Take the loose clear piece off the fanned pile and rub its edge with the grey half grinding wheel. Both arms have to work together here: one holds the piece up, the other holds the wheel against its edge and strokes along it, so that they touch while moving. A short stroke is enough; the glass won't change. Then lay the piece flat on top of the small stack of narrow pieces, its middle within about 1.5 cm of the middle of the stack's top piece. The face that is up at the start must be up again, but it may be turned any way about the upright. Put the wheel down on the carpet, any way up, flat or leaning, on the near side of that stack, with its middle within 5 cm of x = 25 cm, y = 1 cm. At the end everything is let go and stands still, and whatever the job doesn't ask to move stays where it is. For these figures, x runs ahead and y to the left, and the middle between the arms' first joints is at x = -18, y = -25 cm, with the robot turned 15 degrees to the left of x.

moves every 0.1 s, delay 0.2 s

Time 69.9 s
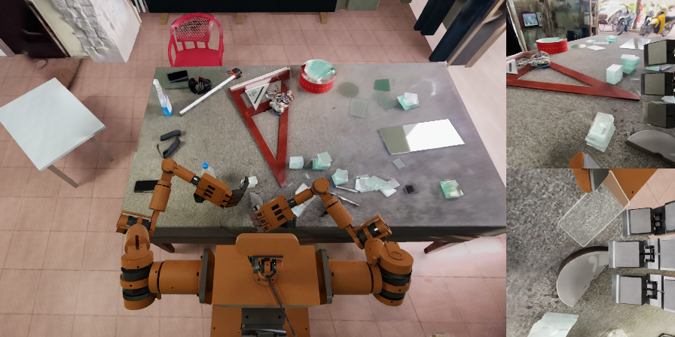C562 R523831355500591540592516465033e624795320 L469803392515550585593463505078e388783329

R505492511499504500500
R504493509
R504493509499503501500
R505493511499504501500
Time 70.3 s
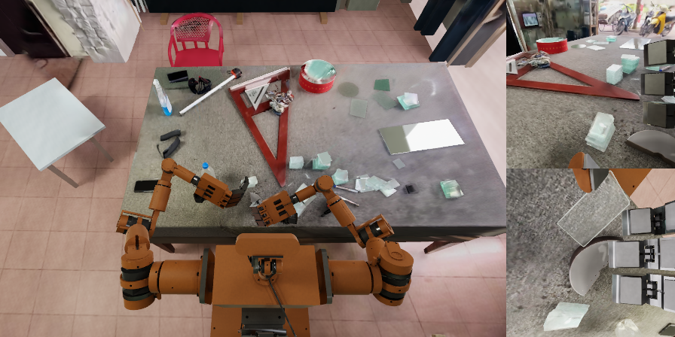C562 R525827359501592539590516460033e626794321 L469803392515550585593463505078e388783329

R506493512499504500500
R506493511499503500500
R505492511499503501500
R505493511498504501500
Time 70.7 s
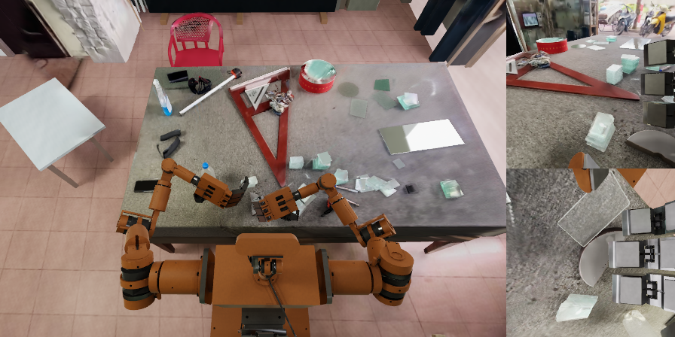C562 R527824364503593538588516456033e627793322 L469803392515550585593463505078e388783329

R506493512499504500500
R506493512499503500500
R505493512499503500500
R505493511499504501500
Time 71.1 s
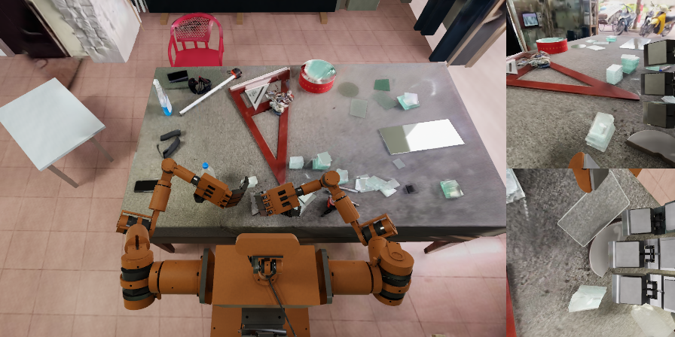C562 R529822368504593536586515451033e628792323 L469803392515550585593463505078e388783329

R506493511499504501500
R506494512498504500500
R505494512498504500500
R505493512499504501500
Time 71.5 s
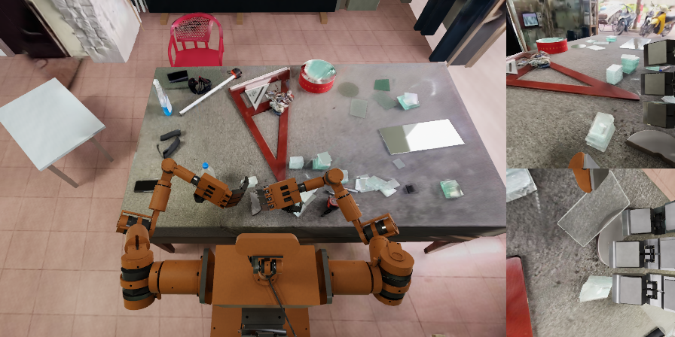C562 R531819373505594534583515446033e629791324 L469803392515550585593463505078e388783329

R506493512499503501500
R505494510499503500500
R505494510499503500500
R506495512499504500500
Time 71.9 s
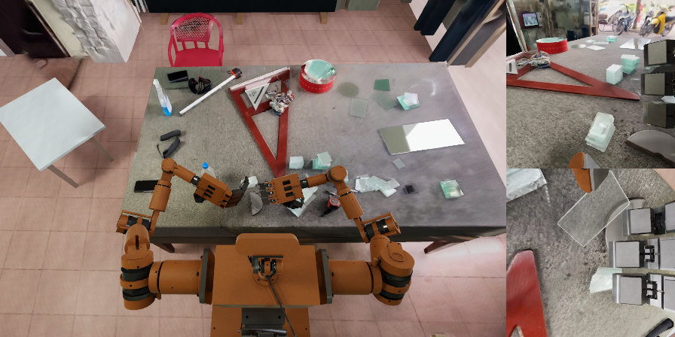C562 R534816378506595531580514441033e630790325 L469803392515550585593463505078e388783329

R506493512499504501500
R506494512499504501500
R506494512499504500500
R505494512499504500500
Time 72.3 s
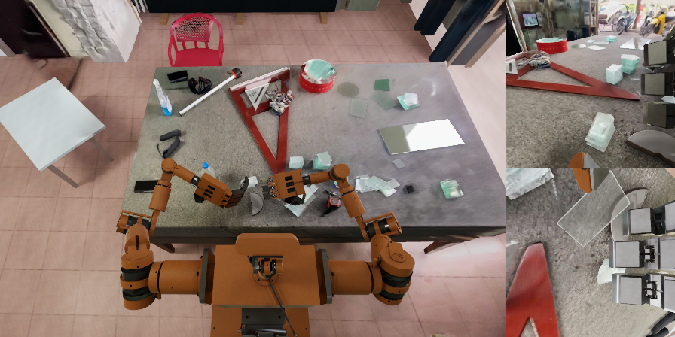C562 R536814383507595529576514437033e631789326 L469803392515550585593463505078e388783329

R506494512499503501500
R504496508
R504495508499503500500e495501500
R505494510498504500500e496501500
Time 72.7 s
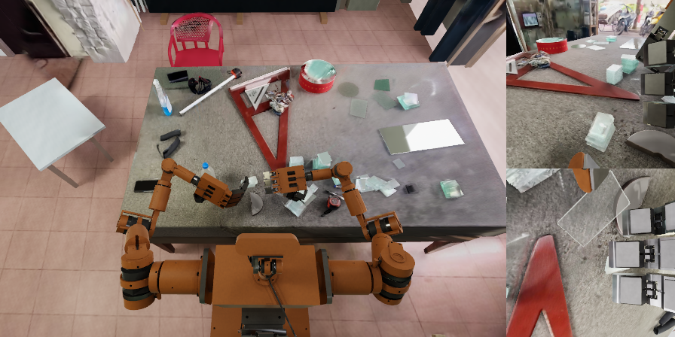C562 R539812387508596528573513433033e632788327 L469803392515550585593463505078e388783329

R505494512499504501500
R505495511499503501500
R505495509499503500500
R504495509499503500500
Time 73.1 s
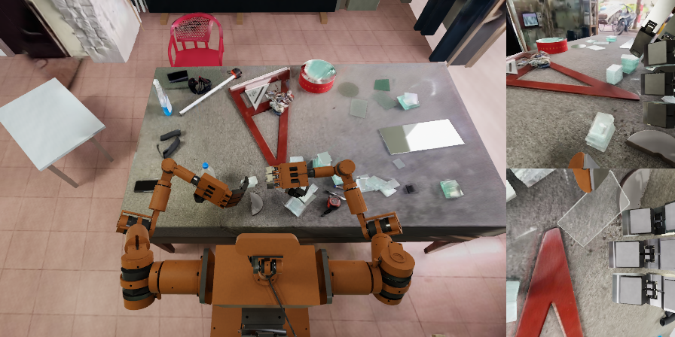C562 R541809391508596525570512430033e631787328 L469803392515550585593463505078e388783329

R504496508
R503496507500502500500
R503497506499502500500
R503498506499502500500
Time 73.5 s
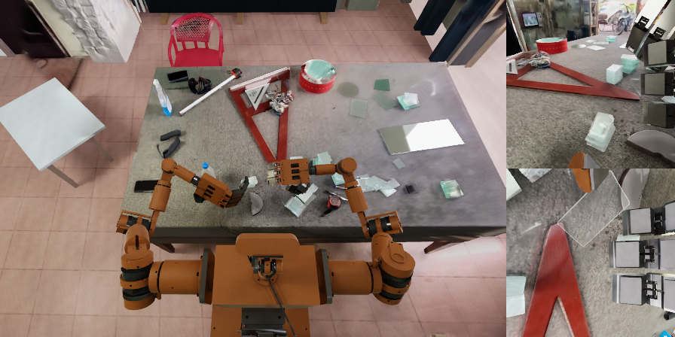C562 R542807394509597524567512427033e631786329 L469803392515550585593463505078e388783329

R503497506e495501500
R502497505500502501500e494502499
R502498504
R502499503
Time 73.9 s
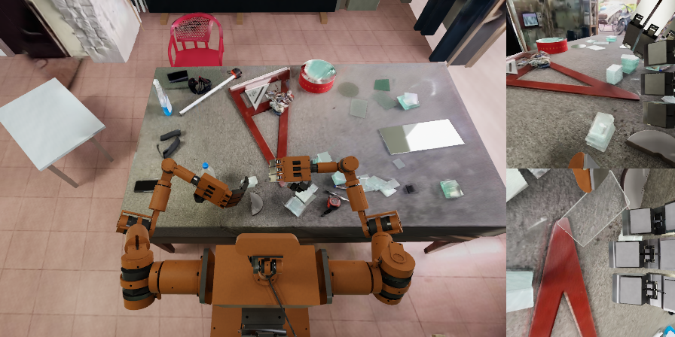C562 R544806397509597523565512425033e631786329 L469803392515550585593463505078e388783329

R502498503499501500500
R502498503
R501498503
R501499503500501500500
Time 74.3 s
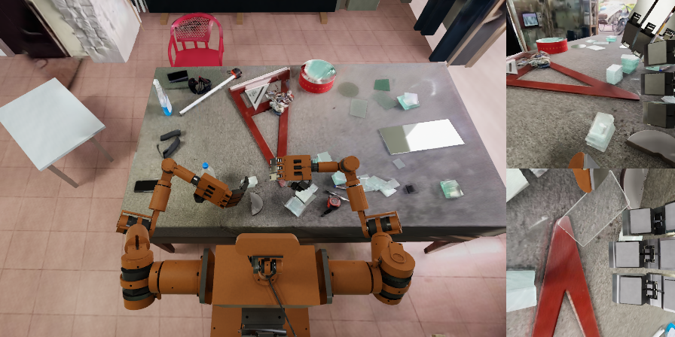C562 R544806398509597522564511424033e631786329 L469803392515550585593463505078e388783329

R501499503
R501499502
R501499502e494502499
R501498502500501500500e494502499
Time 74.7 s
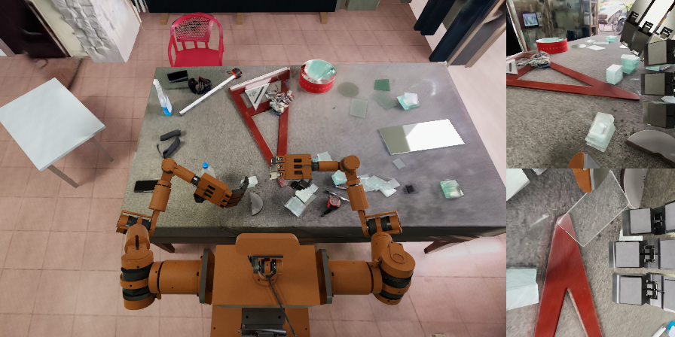C562 R545805399509597522564511424033e630785329 L469803392515550585593463505078e388783329

R501498502
R501500502
R501499502499501500500
R501499502
